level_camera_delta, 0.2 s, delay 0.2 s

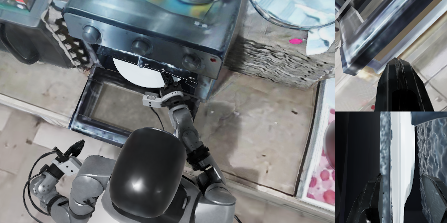R -15 843 378, -32 8 94, 3 -100 9, 43. L -276 953 173, 53 27 80, 55 61 -57, 0. Camera 950, 0 96 28, 100 0 0

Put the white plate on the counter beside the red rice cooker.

R500500505500500500501 L500500500500500500500
